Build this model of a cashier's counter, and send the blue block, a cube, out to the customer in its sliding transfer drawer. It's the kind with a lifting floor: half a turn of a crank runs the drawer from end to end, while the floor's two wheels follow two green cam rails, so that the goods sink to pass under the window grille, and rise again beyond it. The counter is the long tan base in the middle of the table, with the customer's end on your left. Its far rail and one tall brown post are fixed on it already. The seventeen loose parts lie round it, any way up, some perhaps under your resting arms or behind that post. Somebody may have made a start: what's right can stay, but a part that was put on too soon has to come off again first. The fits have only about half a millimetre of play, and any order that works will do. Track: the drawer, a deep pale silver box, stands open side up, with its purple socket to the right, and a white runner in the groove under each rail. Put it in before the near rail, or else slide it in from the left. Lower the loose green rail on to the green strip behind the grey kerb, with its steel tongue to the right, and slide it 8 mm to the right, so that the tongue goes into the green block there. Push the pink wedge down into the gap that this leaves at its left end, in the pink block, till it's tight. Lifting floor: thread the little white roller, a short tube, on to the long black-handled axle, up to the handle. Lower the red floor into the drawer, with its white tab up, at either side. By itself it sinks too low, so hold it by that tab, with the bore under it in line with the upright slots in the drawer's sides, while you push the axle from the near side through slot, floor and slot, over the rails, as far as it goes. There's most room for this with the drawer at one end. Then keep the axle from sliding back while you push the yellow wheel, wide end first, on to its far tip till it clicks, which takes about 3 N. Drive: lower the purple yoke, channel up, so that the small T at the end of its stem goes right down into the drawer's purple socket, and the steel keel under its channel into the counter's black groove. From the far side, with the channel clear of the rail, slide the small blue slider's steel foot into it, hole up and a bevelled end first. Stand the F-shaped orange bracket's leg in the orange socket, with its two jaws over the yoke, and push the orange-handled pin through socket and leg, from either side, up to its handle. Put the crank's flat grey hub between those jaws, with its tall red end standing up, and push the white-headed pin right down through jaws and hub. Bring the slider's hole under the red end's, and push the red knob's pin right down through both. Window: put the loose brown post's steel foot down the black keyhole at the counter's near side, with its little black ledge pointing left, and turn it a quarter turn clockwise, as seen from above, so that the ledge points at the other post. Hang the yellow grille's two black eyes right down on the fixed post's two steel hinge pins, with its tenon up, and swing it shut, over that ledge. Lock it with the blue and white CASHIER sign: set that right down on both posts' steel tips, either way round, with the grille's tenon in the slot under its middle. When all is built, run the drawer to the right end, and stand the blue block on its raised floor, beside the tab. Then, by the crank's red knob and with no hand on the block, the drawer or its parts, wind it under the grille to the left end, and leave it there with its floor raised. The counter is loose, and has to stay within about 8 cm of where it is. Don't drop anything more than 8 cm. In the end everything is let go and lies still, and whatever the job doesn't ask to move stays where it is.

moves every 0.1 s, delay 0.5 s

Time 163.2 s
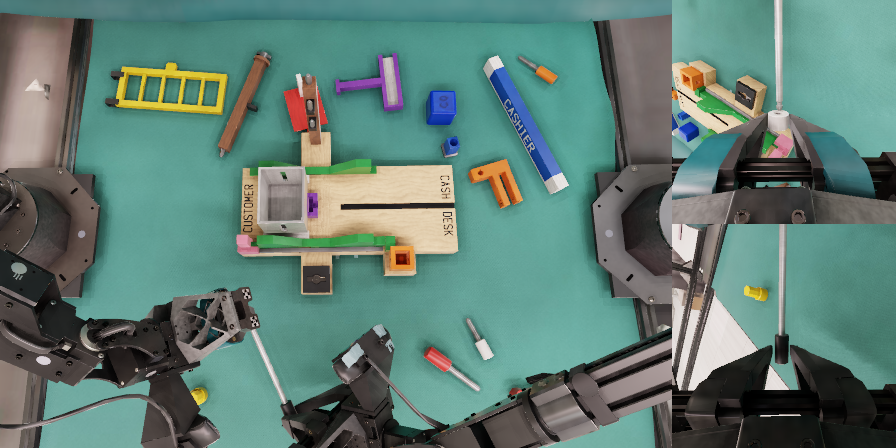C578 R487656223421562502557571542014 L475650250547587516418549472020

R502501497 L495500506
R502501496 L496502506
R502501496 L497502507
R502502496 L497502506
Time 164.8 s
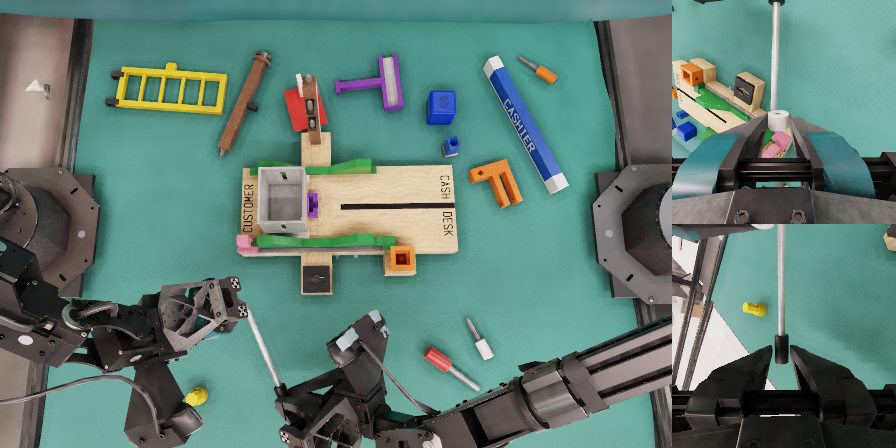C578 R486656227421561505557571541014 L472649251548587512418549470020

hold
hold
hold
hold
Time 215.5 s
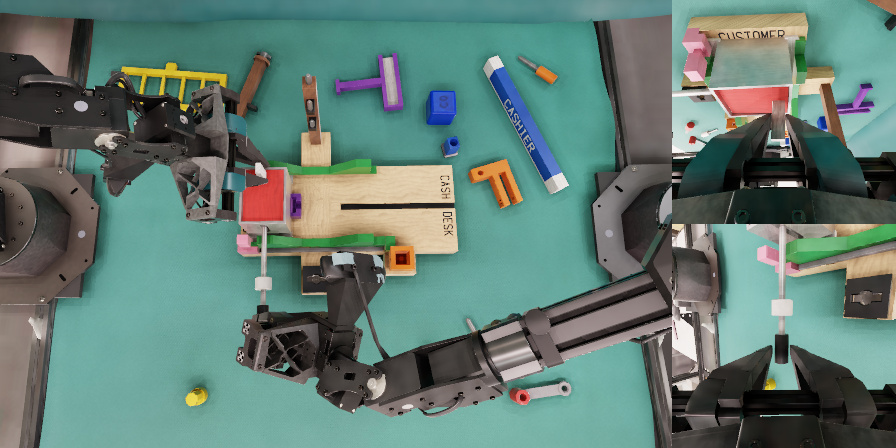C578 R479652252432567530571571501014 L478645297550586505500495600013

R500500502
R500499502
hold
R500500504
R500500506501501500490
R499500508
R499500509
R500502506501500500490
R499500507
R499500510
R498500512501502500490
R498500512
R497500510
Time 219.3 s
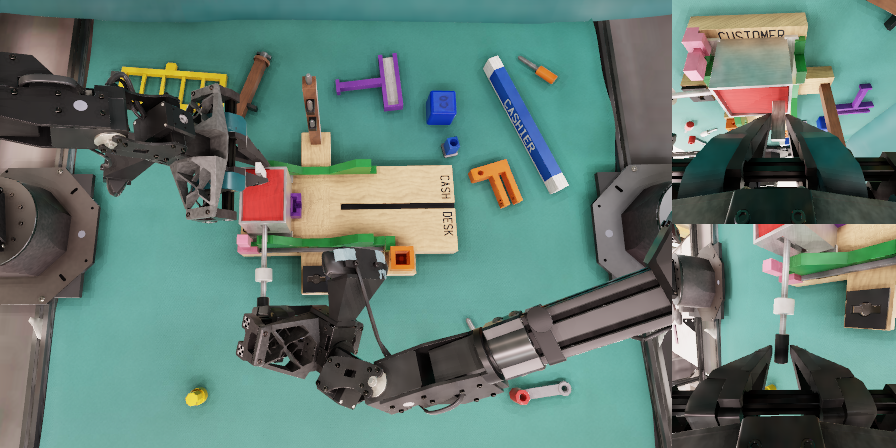C578 R479651255433566533571571503015 L478645297550586505499495600013

R498507502
R497506501
R497507504
R497506503
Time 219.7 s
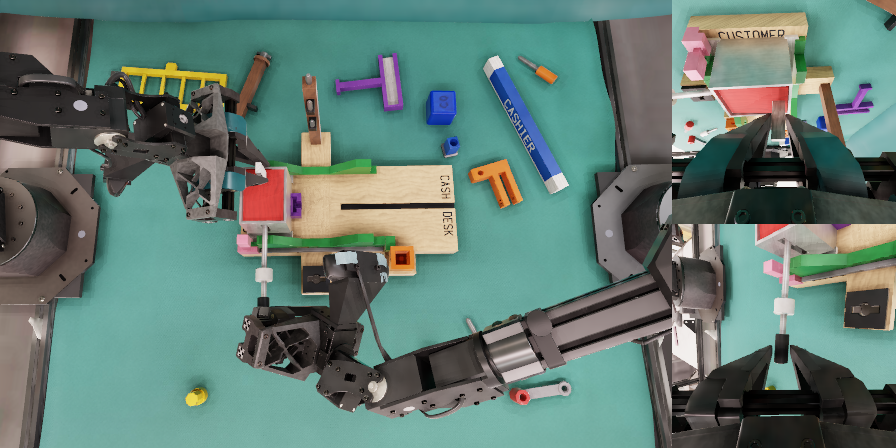C578 R479650255433565535570571503015 L478645297550586505499495600013

R497507505
R497506506
R497506506
R498507507
R498506508
R498506509
R498506510
R498506511
R498506512
R497505513
R497505512
R497505512
R497504512
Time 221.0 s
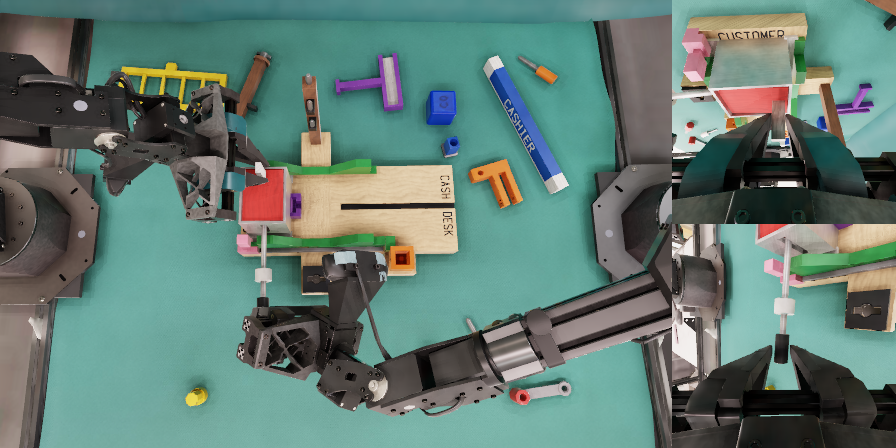C578 R479651255432565534570571505015 L478645297550586505500495600013

R498505513
R498505512
R498505511
R498505512
R498504512
R498505513
R498504512
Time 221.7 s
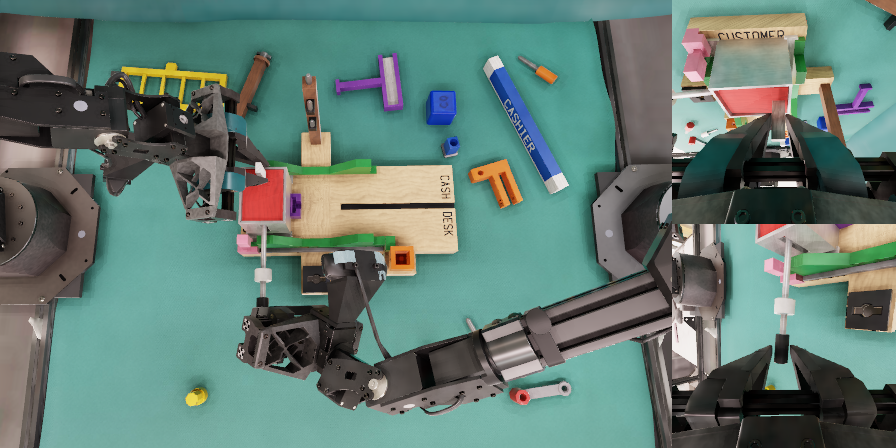C578 R479651255432565534570571505015 L478645297550586505500495600013

R498505513
R499505512
R499505512
R498504512
R499505511
R498504507502502500490
R496501503502502500490
R496502502503502500490
R496502500504502500490
R498501498504501500490
R499500496504501500490
R499500497504501500490
R499502497
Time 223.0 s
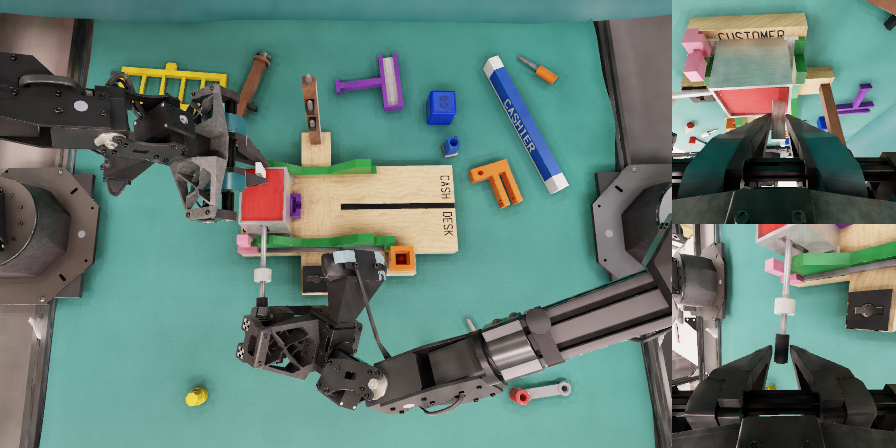C578 R479651255432565534570571504015 L478645297550586505500495600013

R498502499
R497502501
R497502501
R497503503
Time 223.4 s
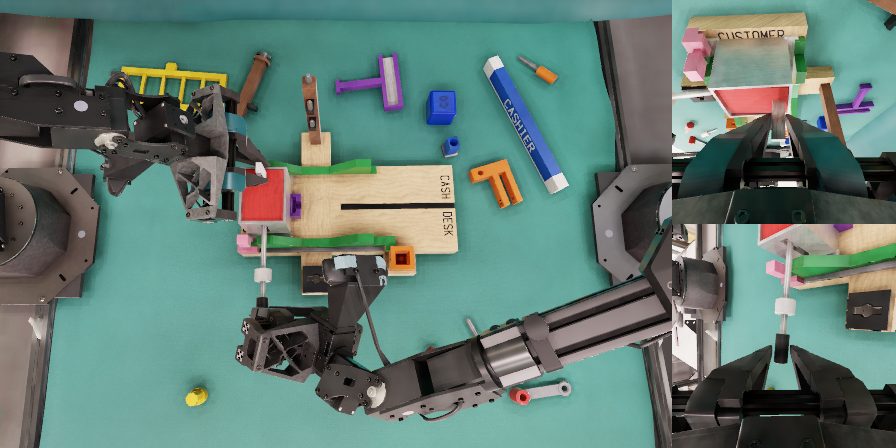C578 R479650255432564537570571505015 L478645297550586505500495600013

R497502503
R497502504
R497502505
R497502506
R497503507
R497503508
R498502509
R498503510
R498502510
R497502512
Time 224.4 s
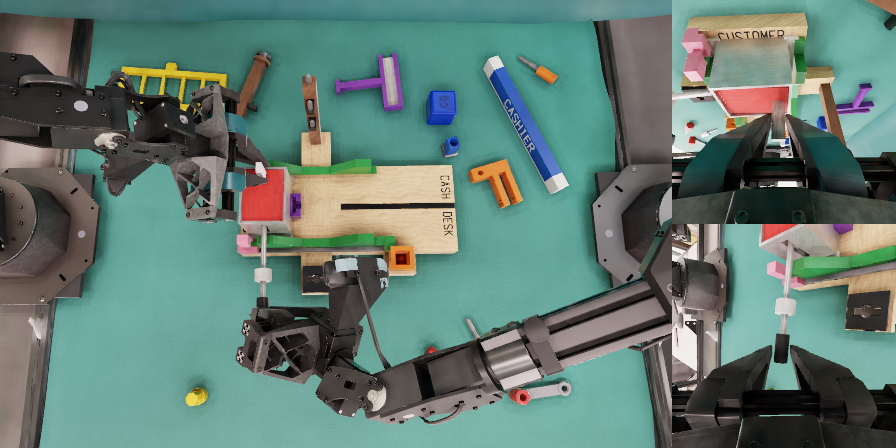C578 R479650255432563538570571506015 L478645297550586505500495600013

R497501512
R497501513
R498501512
R497502513
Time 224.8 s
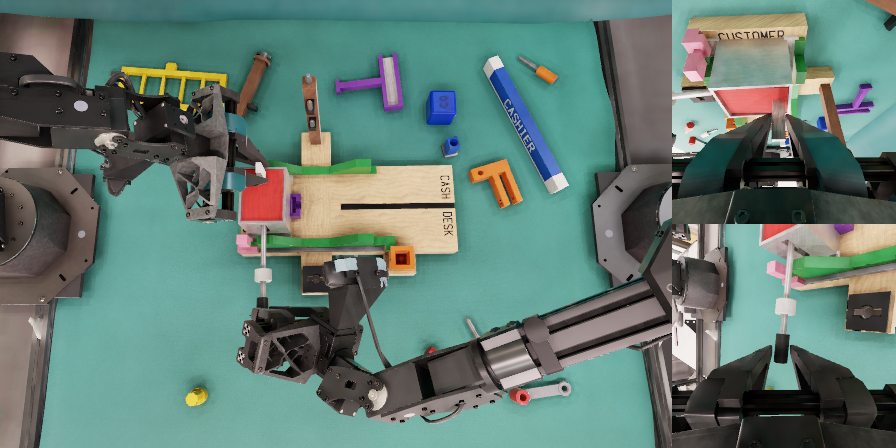C578 R479650255432563537570571507015 L478645297550586505500495600013

R498501513
R497500513
R498501513
R498501512
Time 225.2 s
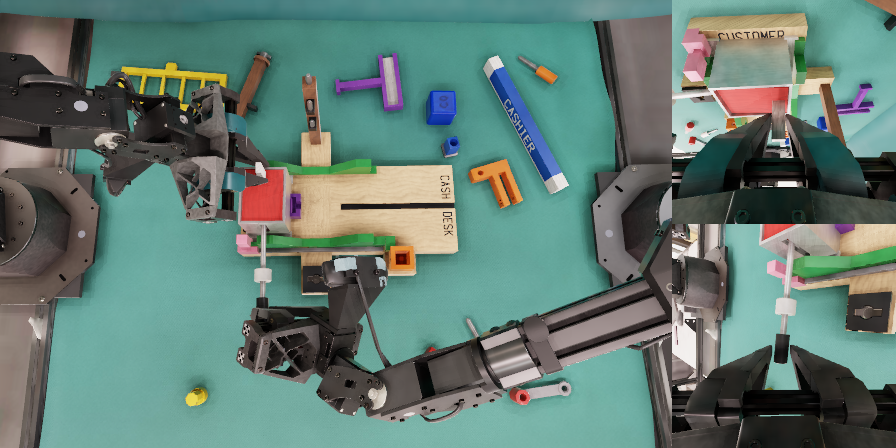C578 R479651255432563537570571508015 L478645297550586505500495600013

R498501513
R497500513
R497500513
R497500513
R498500512
R498501513
R498500512
R498500513
R498500512
R497502508
R497504505502502500490
R496505503503502500490
R497507501504502500490
R498505499504502500490
R500504497504502500490
R500504497
R499504497
R499505499
R499504501
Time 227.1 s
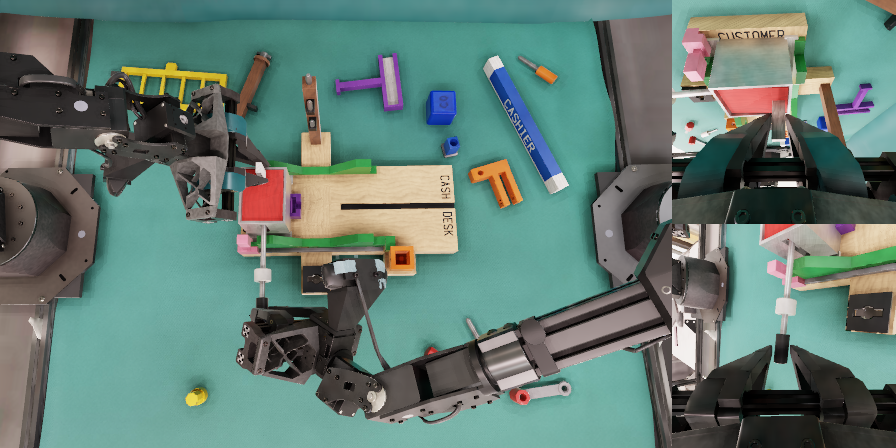C578 R479651255432562539570571508015 L478645297550586505500495600013

R498504502
R499504503
R499504503
R499505504
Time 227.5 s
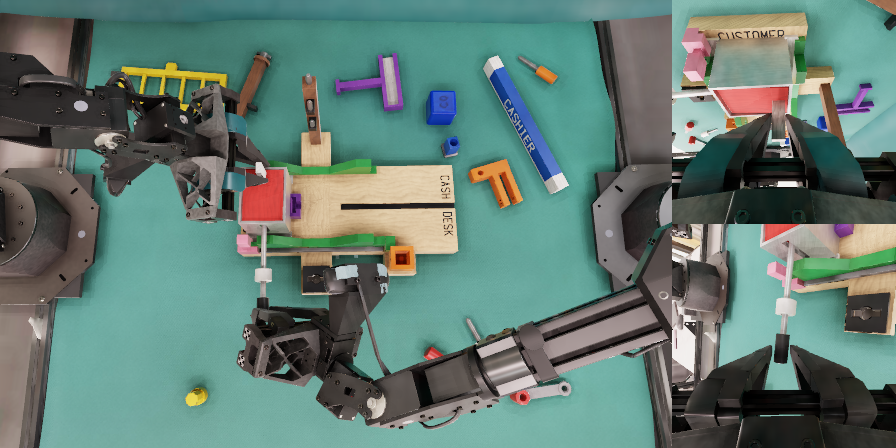C578 R479651255432561541570571509015 L478645297550586505500495600013

R499505505
R499504506
R499504507
R499505508
R499504509
R498502510
R499503510
R499503511
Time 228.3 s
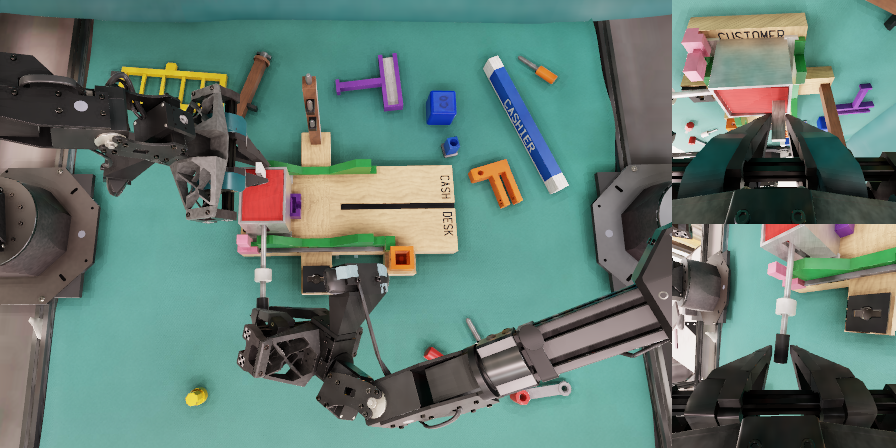C578 R479651255432561541570571509015 L478645297550586505500495600013

R498502512
R498502513
R498501512
R498501511
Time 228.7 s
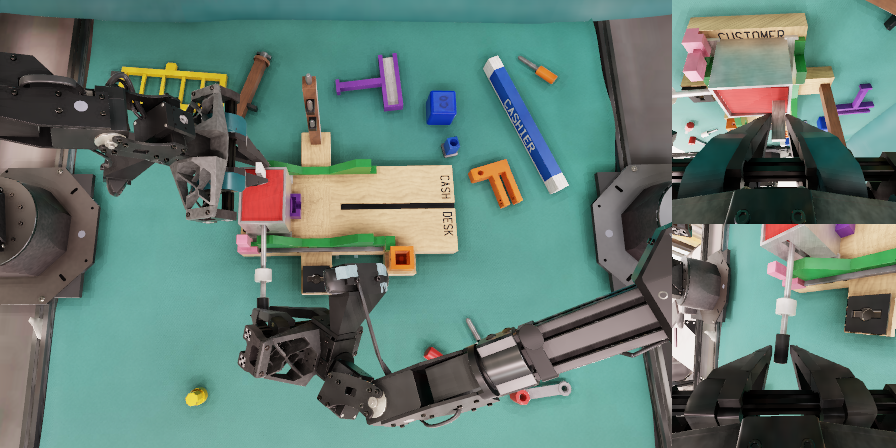C578 R479651255432561540570571510015 L478645297550586505500495600013

R498501512
R499502512
R498501512
R498502512
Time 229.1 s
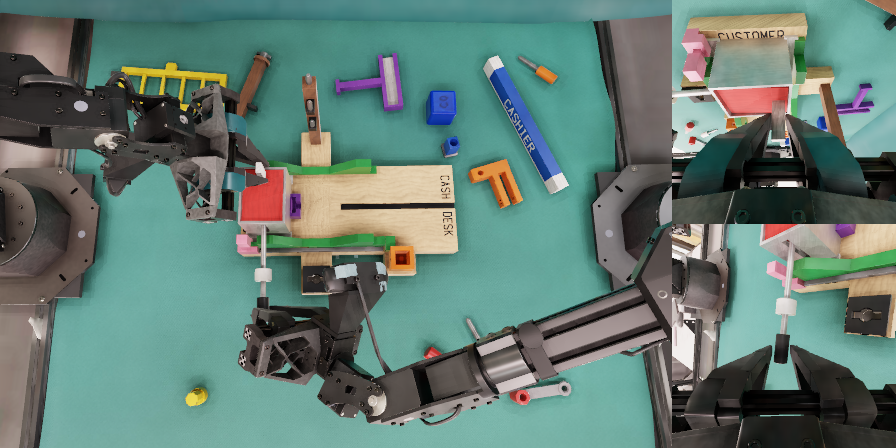C578 R479652255432561540570571511015 L478645297550586505500495600013

R498501512
R498501512
R498502512
R498501512
R498501512
R498501511
R499501511
R499503511
R499501512
R498499508
R496496504500502501490
R496495501
R496492499
R497494497
R498495495502501500490
R499496496
R499498497
R499499497
R498499500
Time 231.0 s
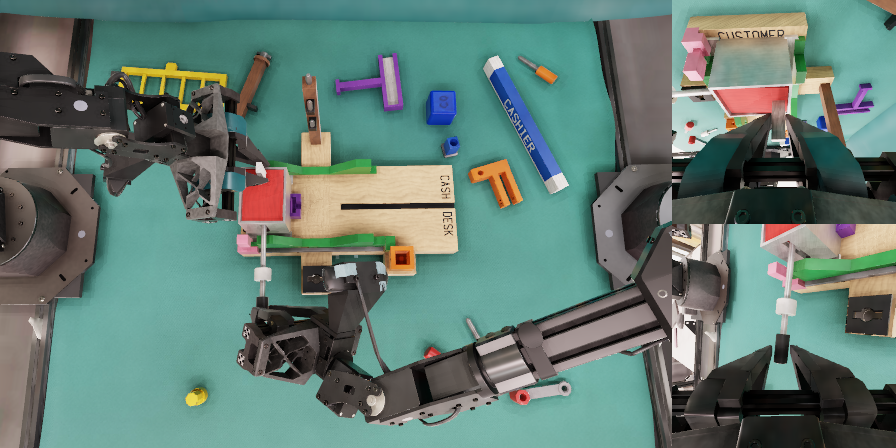C578 R479651255432561540570571509015 L478645297550586505499495600013

R498499501
R498499502
R498499502
R498499503
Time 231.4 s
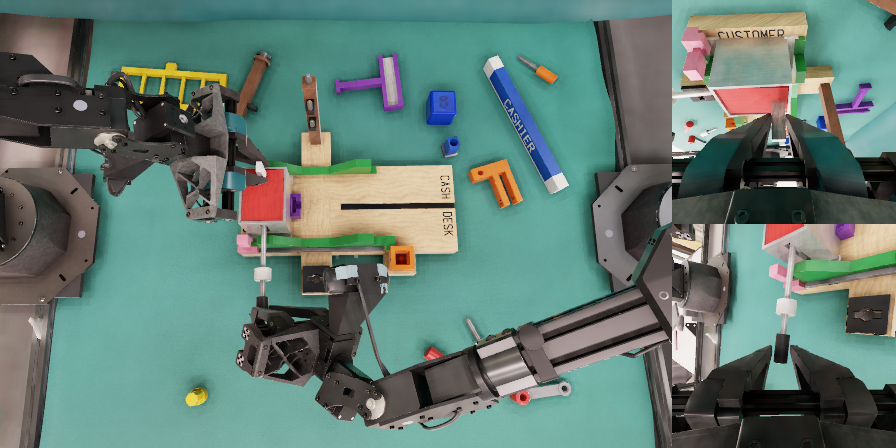C578 R479650255432561541570571510015 L478645298551586505499495600013

R498499503
R498499504
R498499505
R498498506
R498498507
R498499508
R498499508
R498497510
R498498511
R497498511
R497497511
R498497511
R498497511
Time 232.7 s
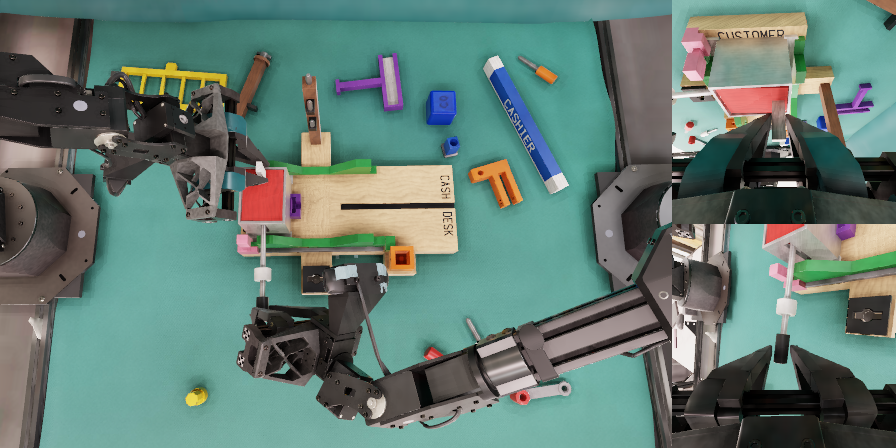C578 R479651255432561541570571510015 L478645297550586505499495600013

R498497511
R498497511
R497497511
R497497511
R497496511
R497497511
R498497511
R497497511
R498497510
R497497512
R498497511
R499498507
R500499504
R497501501500500500490
R494501496
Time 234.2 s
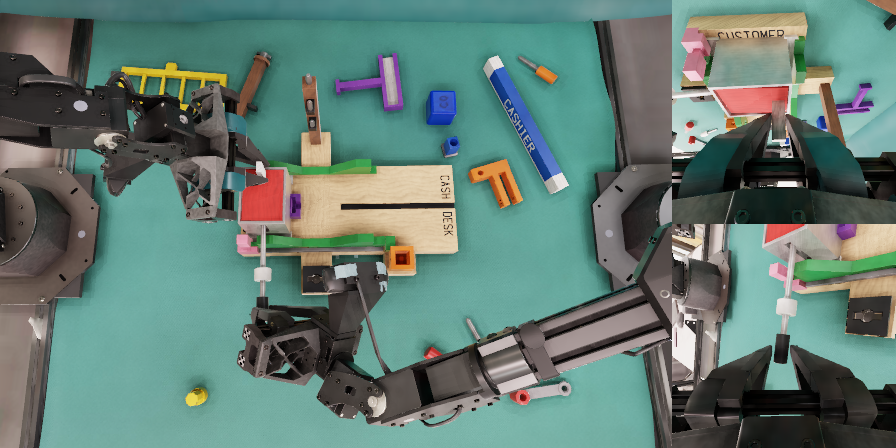C578 R479651255432561540570571511015 L478645297550586505499495600013

R493503495502501501490
R492505494504502501490
R495504493505503500490
R498501493506503500490
R499499491505501500490
R499500488503499500490
R498502487
R499502485
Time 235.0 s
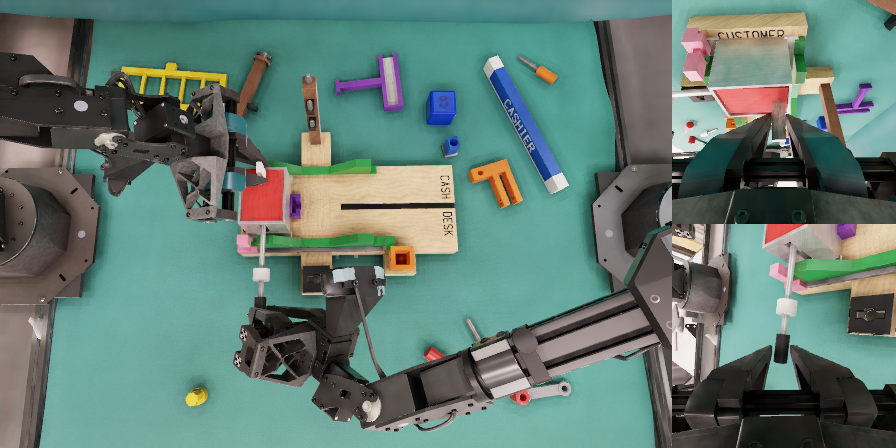C578 R478651255433560543570571509015 L478645297550586505499495600013

R498500482
R499501480
R499502478501497500490
R499502476501497500490
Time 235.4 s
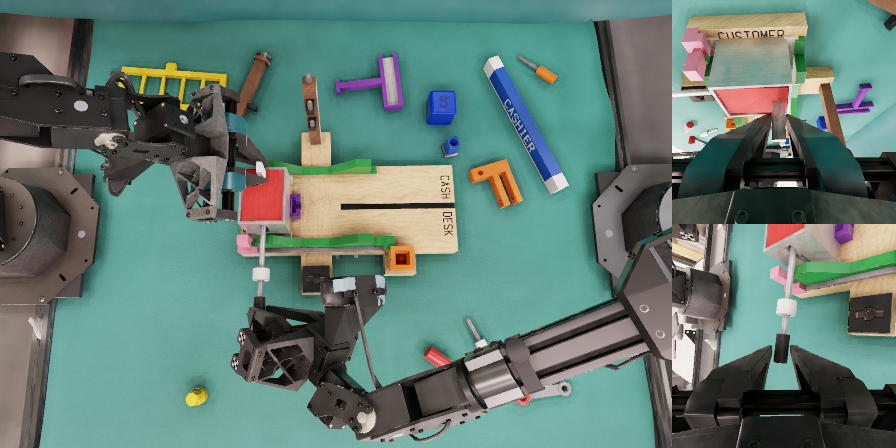C578 R478651255434559547570571509015 L478645297550586505499495600013

R499501474501496500490
R499500472501496501490
R500502469500495501490
R500501466500495501490
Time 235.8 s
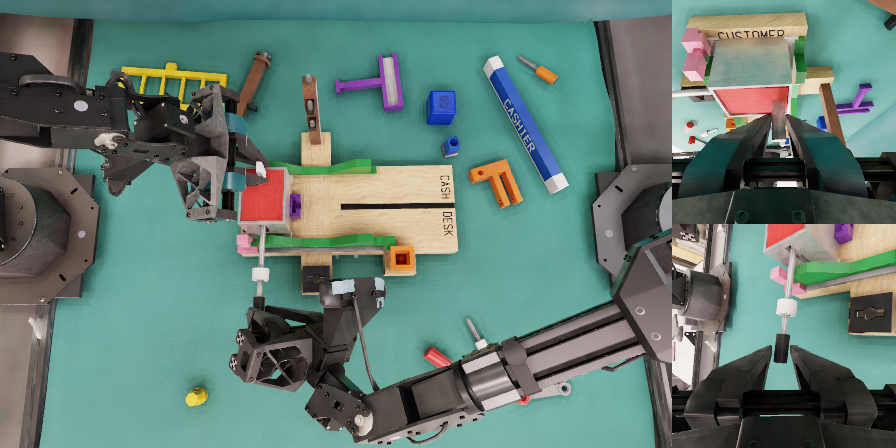C578 R478651255435559549570571509015 L478645297550586505499495600013

R502501465500495500490
R504501463500494500490
R503501463500493500490
R503502463500493500490
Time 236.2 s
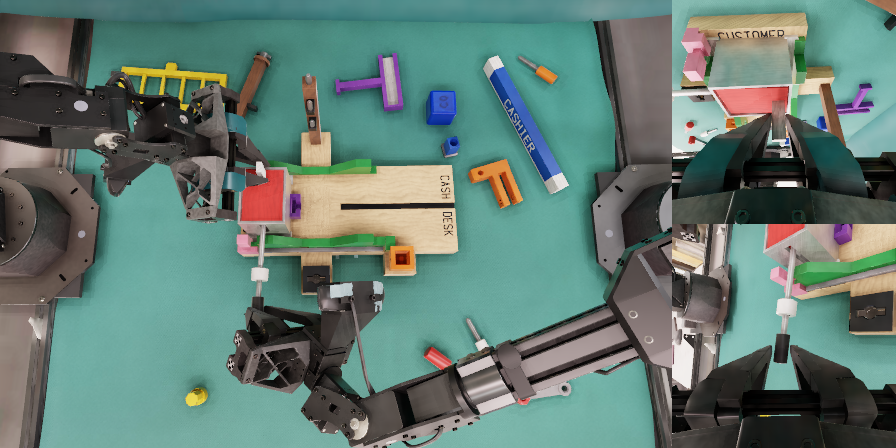C578 R478651255436558550571570508015 L478645297550586505499495600013

R503502463500493500490
R503501463499493501490
R503502463499493501490
R503502463500493501490
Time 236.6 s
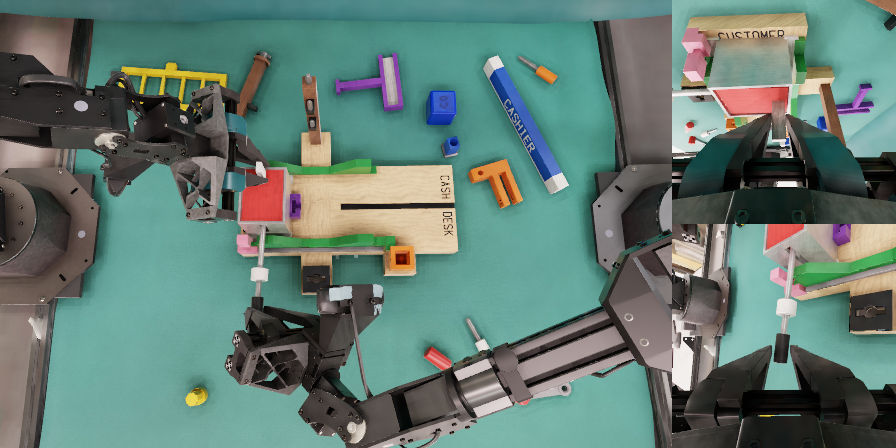C578 R478651255437558552571570507015 L478645297550586505499495600013

R503501464499493501490
R504501466499493501490
R504501466499493500490
R504501465499493501490
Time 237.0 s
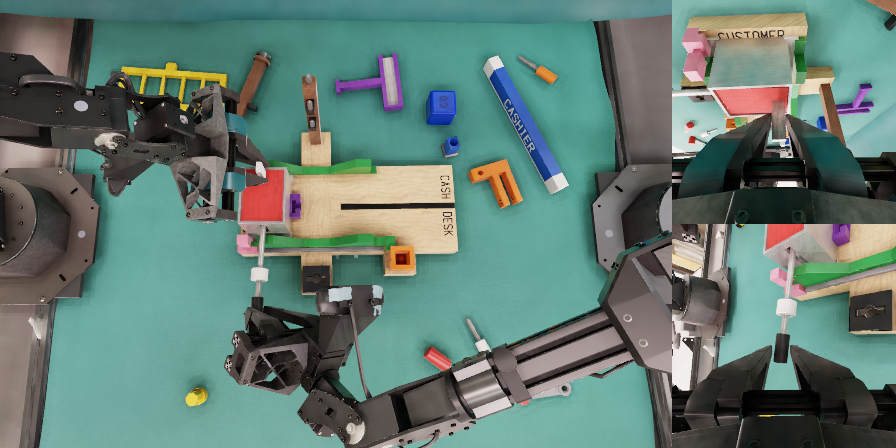C578 R478651255438558552571570507015 L478645297550586505499495600013

R504501467499493500490
R504501467499493500490
R504501467499493501490
R504500467499492501490
R504500466499492501490
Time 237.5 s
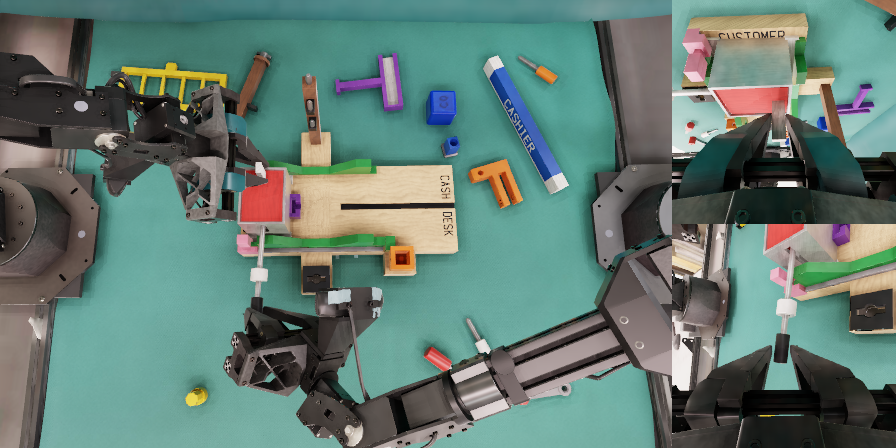C578 R477651255438558553571570507015 L478645297550586505500495600013

R504500467499493501490
R504500467499493500490
R504501468499493500490
R505501467499493500490
R504501467499493501490
R504500467499493501490
R500500500500500500490
hold
R501501497
R500500498
R502501498499500500490
R503501498499501500490
R504501498498502500490
R505502498497503500490
R505503498496503500490
R506503499496504500490
R504503504496504500490
R503502507497504500490
R503501508498504500490
R503501509498504500490
R503501509498504500490
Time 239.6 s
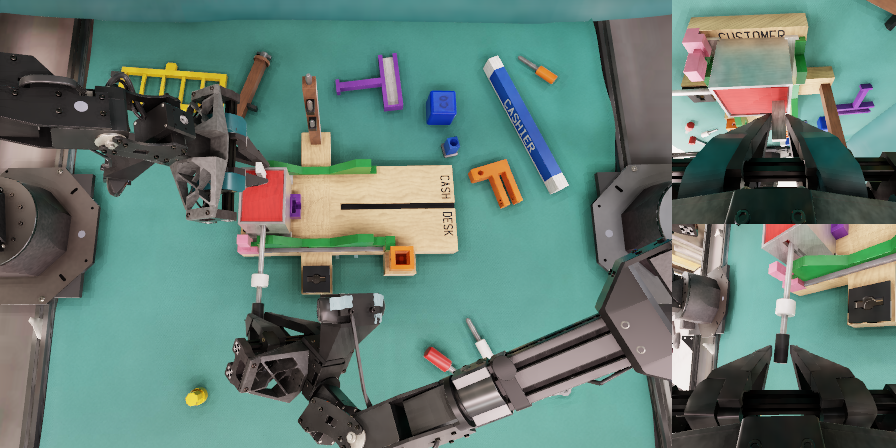C578 R478651253438559552571570507015 L478645297550586505500495600013

R503501509498504499490
R503501507499503499490
R501501507
R501500507
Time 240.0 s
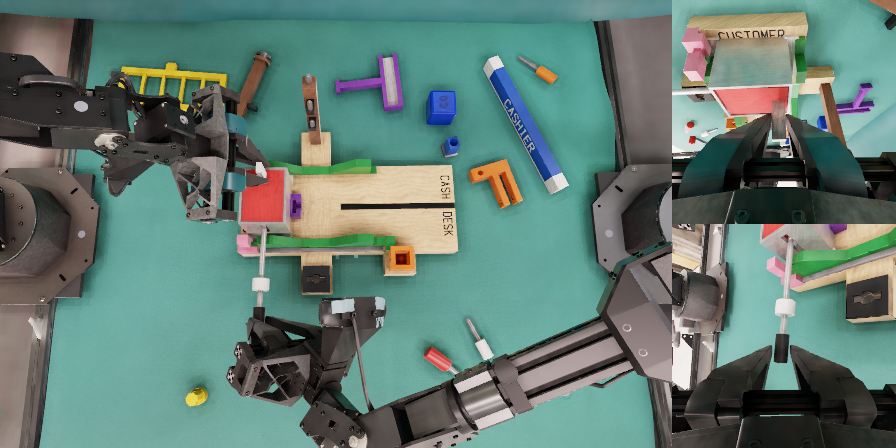C578 R478652252438559551571570506015 L478645297551586505500495600013

R500500507
R500501506
R500501506
R500501506
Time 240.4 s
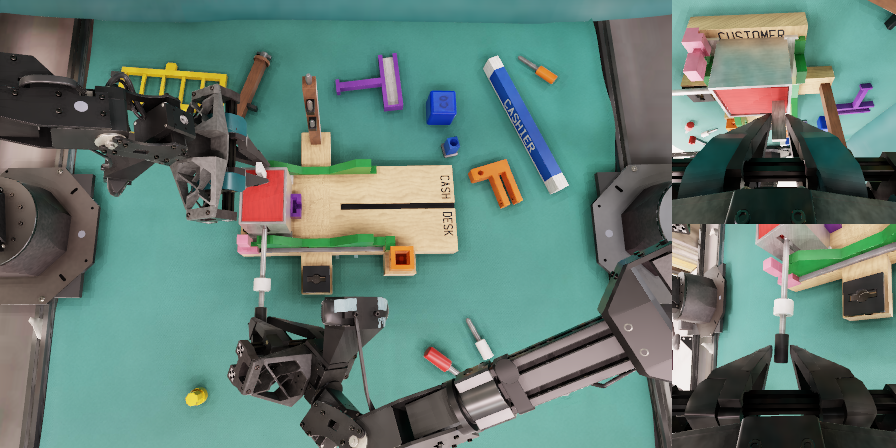C578 R479652252439560551571570503014 L478645297550586505500495600013

R500501506
R500501506
R500500504
R500502505
R499500504
R499500504
R499501504
R500501504
R499501502
R501501490
R501501488500497500490
R501501488500497500490
R502500492
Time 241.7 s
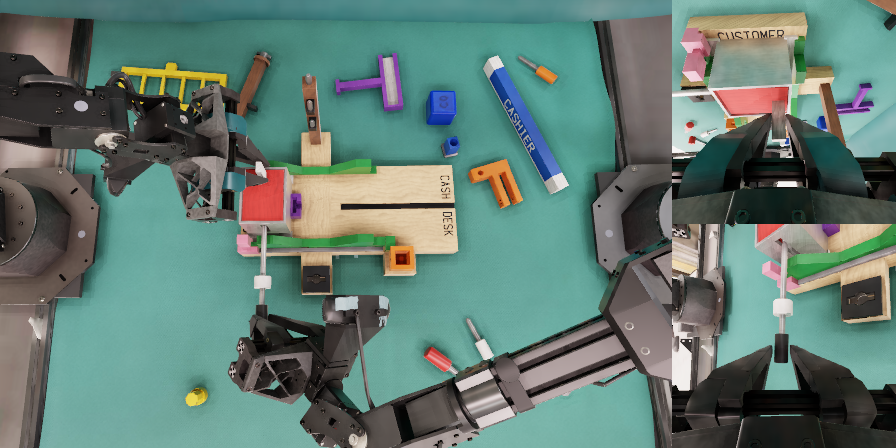C578 R479652254440560553572570502014 L478645297550586505500495600013

R502501498
R502500499
R502500500
R502499502
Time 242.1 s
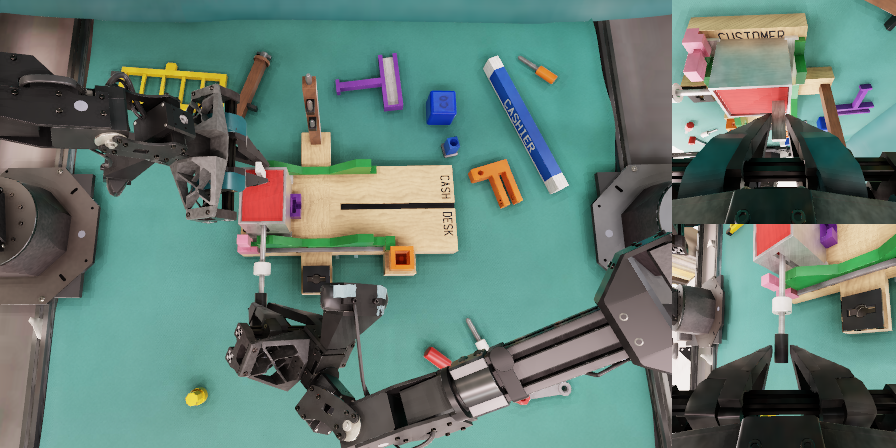C578 R479652256441560554572570501014 L478645297550586505499495600013

R501499504
R500499506
R500499509
R500499512
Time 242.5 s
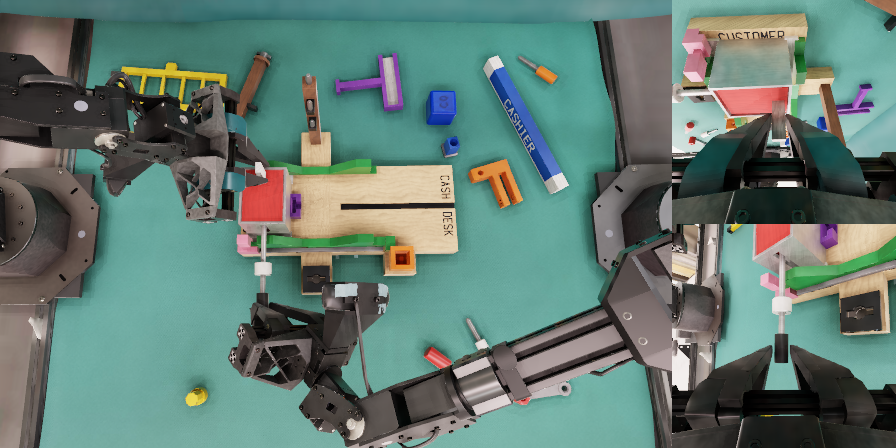C578 R479652256440560553572569503014 L478645297550586505500495600013

R499499515
R499500517
R498500521
R497499522500503500490
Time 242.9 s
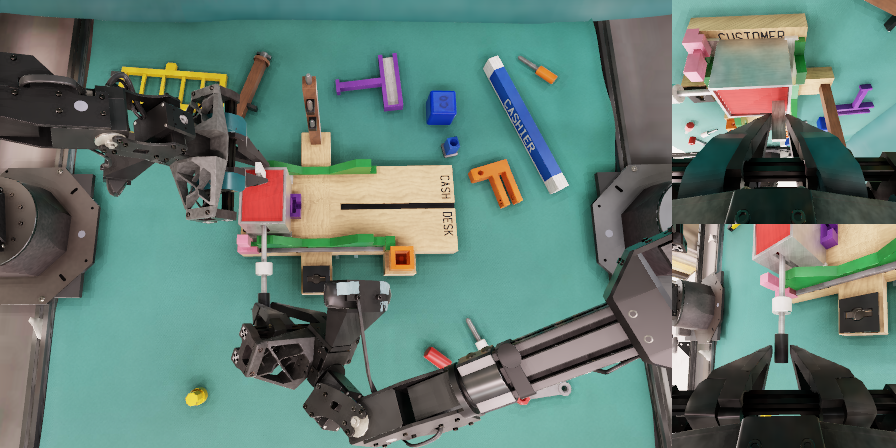C578 R480652257439560552572569504014 L478645297550586505500495600013

R495498524500504500490
R496499524500504500490
R496498524500504501490
R496498524500504501490
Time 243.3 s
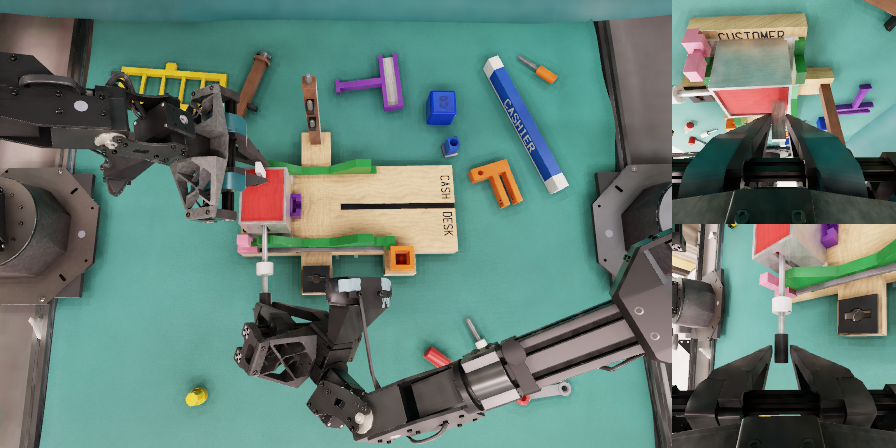C578 R480652257438560551572570505014 L478645297550586505499495600013

R496498523501504500490
R497498523501504500490
R496497522500505500490
R497498522501504500490
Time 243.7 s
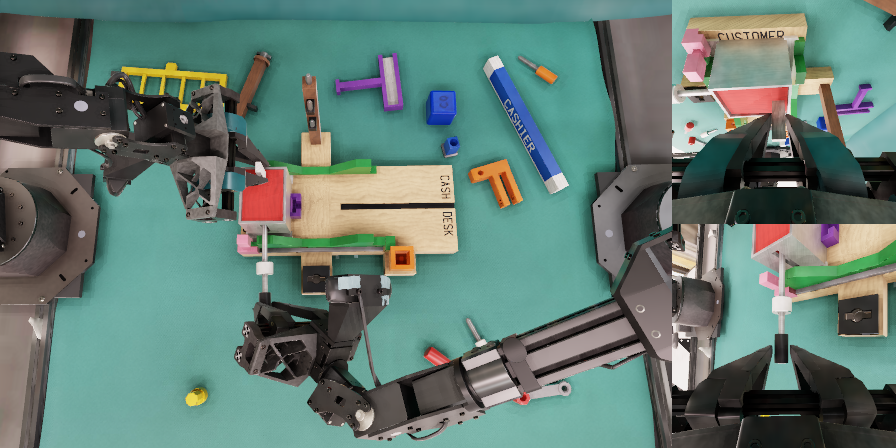C578 R480652257438560550572570505014 L478645298550586505499495600013

R497498522501505500490
R497497521500504500490
R497498519500504500490
R497498518501504500490
R499497510
R500498492
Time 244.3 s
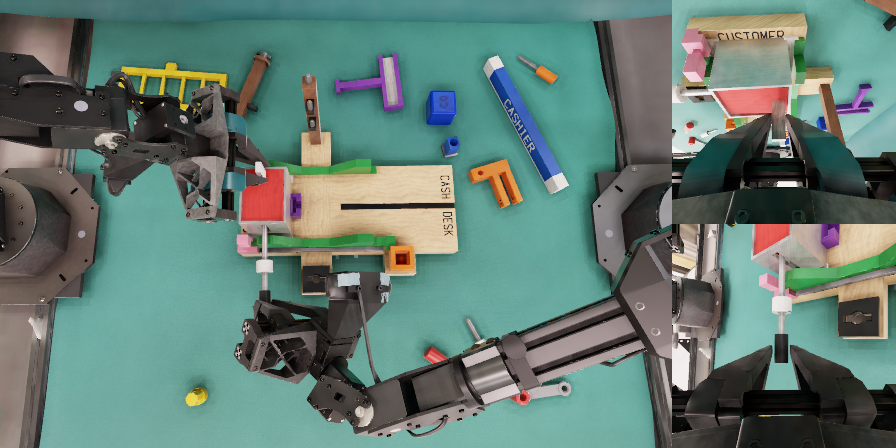C578 R480653258438560550572570505014 L478645298550586505499495600013

R501499482500496501490
R501499485499497501490
R501499485500497500490
R500499485500497500490
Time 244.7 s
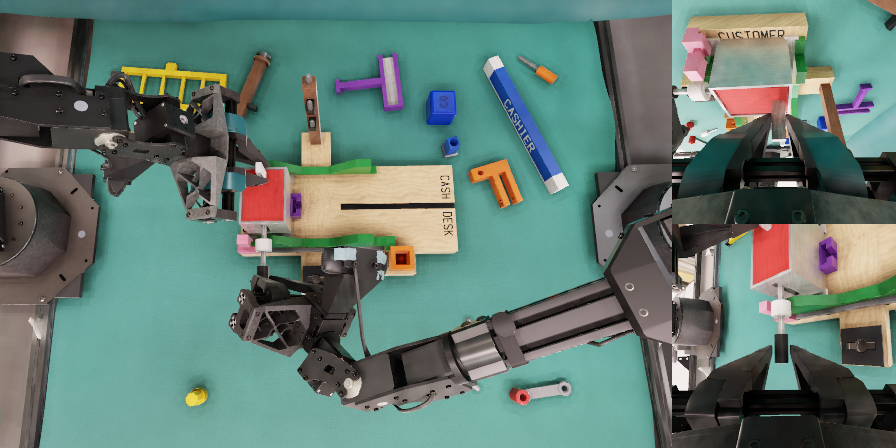C578 R479652266441560554572569501015 L478645297550586505499495600013

R500499489
R499499494
R499499495
R499499495
R499500496
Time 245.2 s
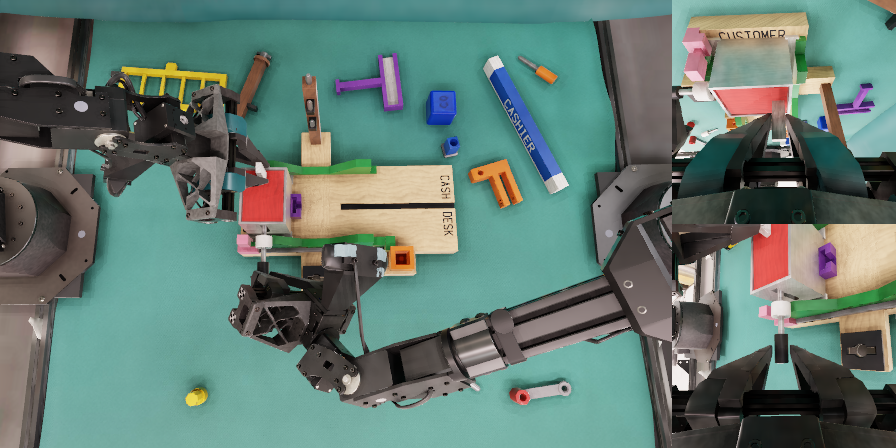C578 R479652266441560554572569501014 L478645297550586504500495600013

R500500496
R499499497
R500499497
R499500498
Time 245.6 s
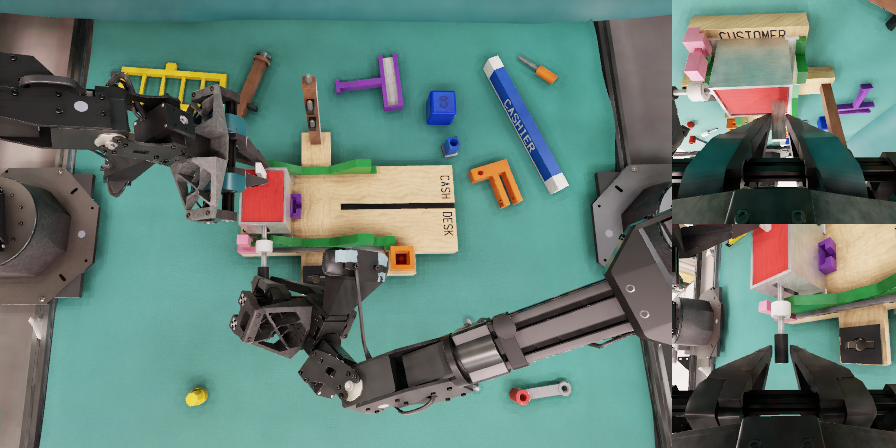C578 R479652265441560554572569501014 L478645297550586504499495600013

R499500498
R499500498
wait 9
R500500496 L500499500
R498498492499499501490 L500499500
R500500491 L501498501
R501499490 L500497501
R501499490 L501497500
R501499491 L500497500
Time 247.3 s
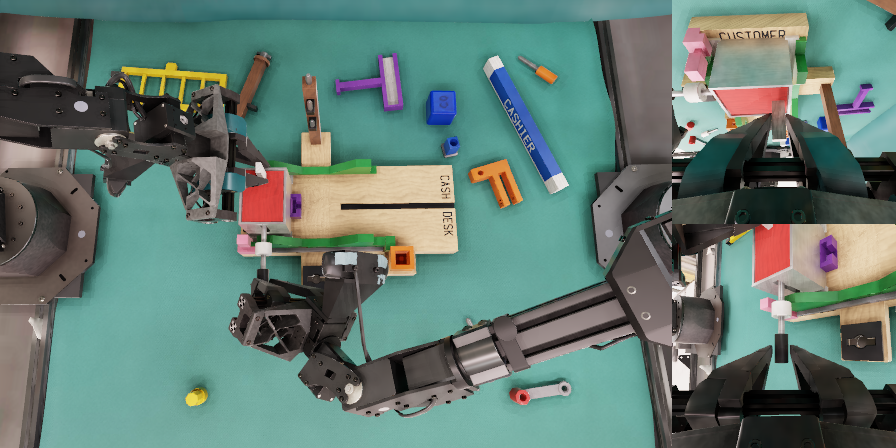C578 R479652264441560554572570501014 L478645297550586505499495600013

R503500491 L500498500
R503499491500499500490 L500498500
R503501495
R502500501 L501498499
